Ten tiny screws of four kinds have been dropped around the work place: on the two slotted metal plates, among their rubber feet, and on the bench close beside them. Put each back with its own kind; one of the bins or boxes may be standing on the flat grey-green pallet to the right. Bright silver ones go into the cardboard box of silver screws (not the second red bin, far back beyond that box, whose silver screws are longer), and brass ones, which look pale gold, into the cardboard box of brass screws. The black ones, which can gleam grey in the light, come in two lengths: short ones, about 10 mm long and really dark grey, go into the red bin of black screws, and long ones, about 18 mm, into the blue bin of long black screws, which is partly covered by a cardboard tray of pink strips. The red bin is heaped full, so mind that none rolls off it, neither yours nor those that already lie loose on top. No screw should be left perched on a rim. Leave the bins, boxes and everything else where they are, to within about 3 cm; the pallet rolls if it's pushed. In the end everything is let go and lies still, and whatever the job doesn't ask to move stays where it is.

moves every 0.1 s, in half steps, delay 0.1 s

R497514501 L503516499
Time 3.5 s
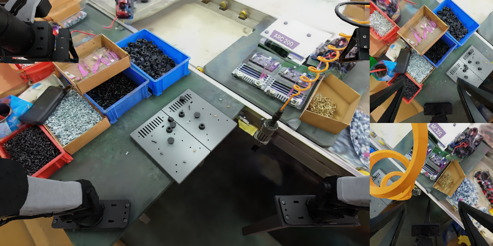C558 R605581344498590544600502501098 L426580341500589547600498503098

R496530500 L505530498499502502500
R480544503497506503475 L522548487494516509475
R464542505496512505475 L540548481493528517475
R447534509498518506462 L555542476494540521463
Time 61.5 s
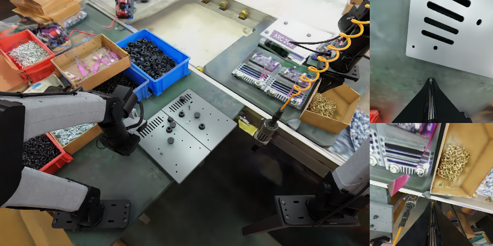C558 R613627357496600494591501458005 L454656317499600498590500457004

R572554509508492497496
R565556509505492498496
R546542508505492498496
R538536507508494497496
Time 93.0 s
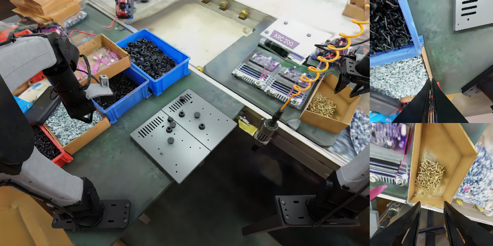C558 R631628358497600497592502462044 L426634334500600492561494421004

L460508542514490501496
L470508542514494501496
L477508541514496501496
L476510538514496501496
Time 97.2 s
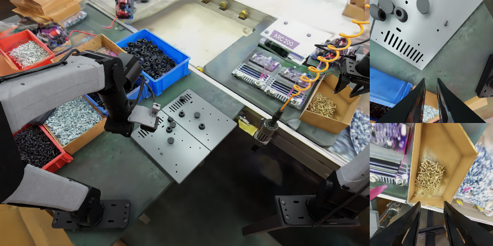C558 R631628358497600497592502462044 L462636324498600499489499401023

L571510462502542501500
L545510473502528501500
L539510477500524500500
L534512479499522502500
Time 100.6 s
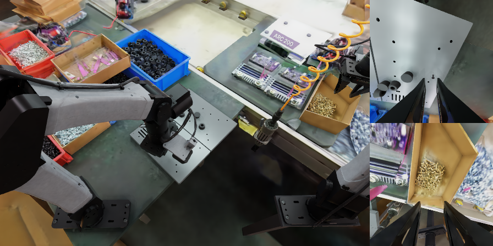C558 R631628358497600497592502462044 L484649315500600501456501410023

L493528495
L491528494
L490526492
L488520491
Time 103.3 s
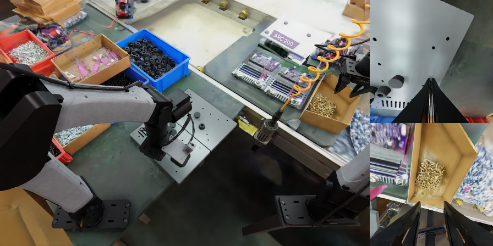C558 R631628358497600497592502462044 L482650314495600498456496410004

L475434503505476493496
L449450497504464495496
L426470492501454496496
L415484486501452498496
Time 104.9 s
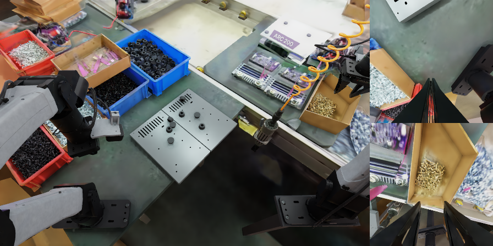C558 R631628358497600497592502462044 L433636308498600497544498410004

L420492501504468500496
L420490507504470500496
L416488516506470500496
L412488521510468502496
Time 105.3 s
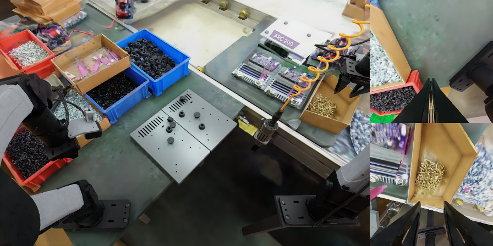C558 R631628358497600497592502462044 L420636306501600494563495423004

L411488525509466504496
L408490530511466504496
L405492538510466506496
L403492539510464506496
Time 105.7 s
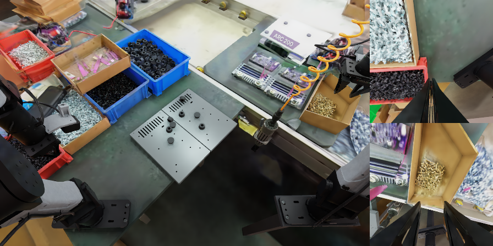C558 R631628358497600497592502462044 L407635307503600493578493438004

L403494543510460508496
L408492543512460509496
L430494535510470508496
L440494532510472508496
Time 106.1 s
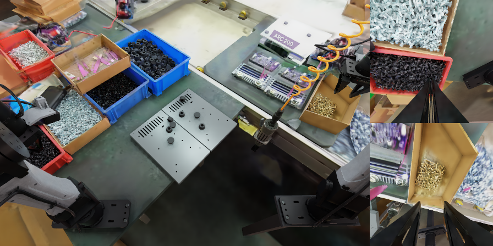C558 R631628358497600497592502462044 L394635311503600494588494453004

L447496531508474507496
L444496532508474507496
L448498529508476507496
L458496524508480507496
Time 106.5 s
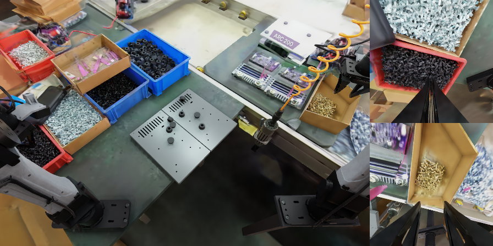C558 R631628358497600497592502462044 L388635313503600494593495463004

L464502520508484507496
L468506520509488506496
L468510520509490506496
L468510522508490507496
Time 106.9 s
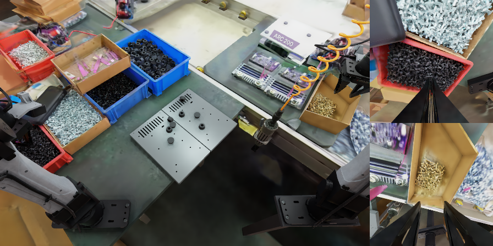C558 R631628358497600497592502462044 L386637314504600494594494468004

L468510522510492508496
L470506522510492508496
L473502519510494508496
L476500516508494507496
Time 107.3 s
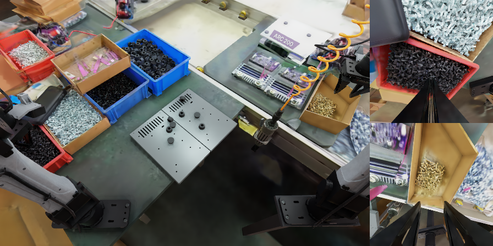C558 R631628358497600497592502462044 L385638315504600494595495470004

L476496516508496507514
L479496515509496506512
L479496515509496506509
L481498514507498505500
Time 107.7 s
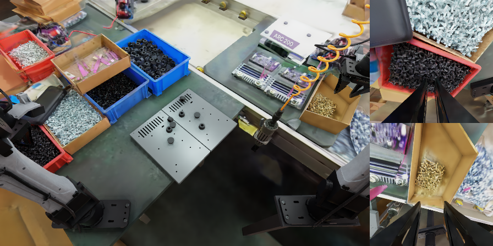C558 R631628358497600497592502462044 L384638315502600495596497471016

L489498511505498504500
L495500507
L500500504
hold
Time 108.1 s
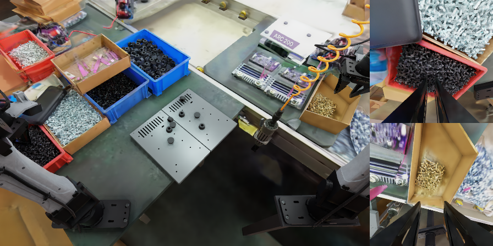C558 R631628358497600497592502462044 L382638317500600497596499472016

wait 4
L503480499
L503462499
L503430499501500498517
L503408497501500498517
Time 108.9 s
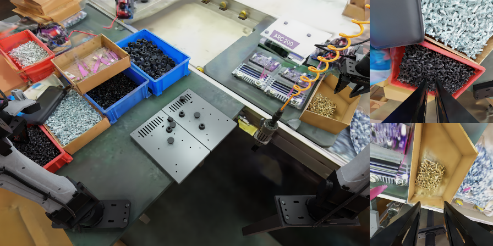C558 R631628358497600497592502462044 L381634318500600498596500472024

L509410493499502497521
L517420485497502497512
L521450480496502494506
L520472482496500494500
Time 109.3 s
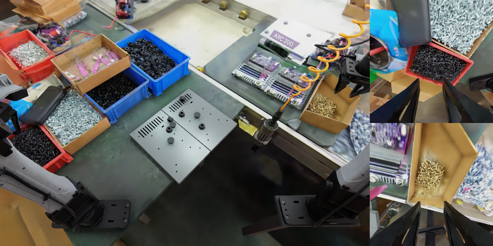C558 R631628358497600497592502462044 L380622319499600499596501472044

L515484484
L511488489
L506488491
L505488493
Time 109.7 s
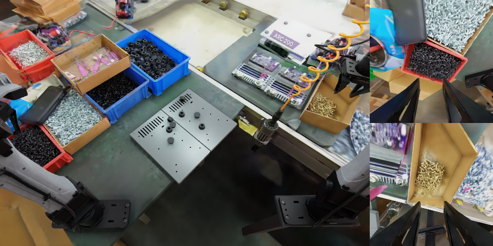C558 R631628358497600497592502462044 L382622318502600498596498472044

L502488494
L501488496
L501492498
hold
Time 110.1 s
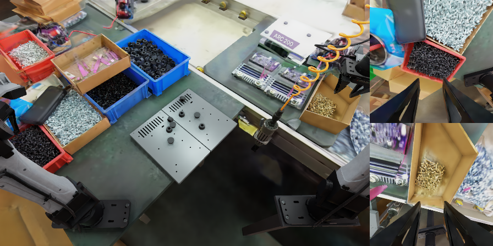C558 R631628358497600497592502462044 L382620317501600498596499472044

hold
hold
hold
hold
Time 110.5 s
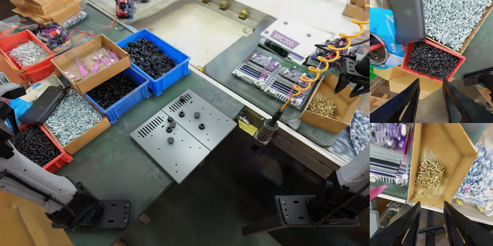C558 R631628358497600497592502462044 L382620317501600498596498472044

hold
hold
hold
hold
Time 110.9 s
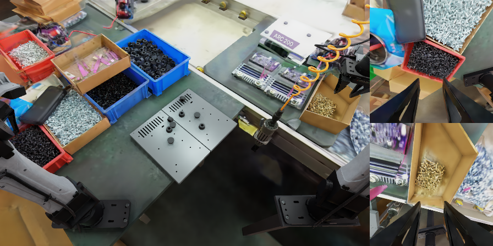C558 R631628358497600497592502462044 L382620317501600498596498472044

hold
hold
hold
hold
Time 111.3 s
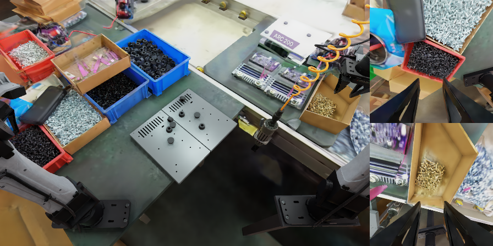C558 R631628358497600497592502462044 L382620317501600498596498472044

done
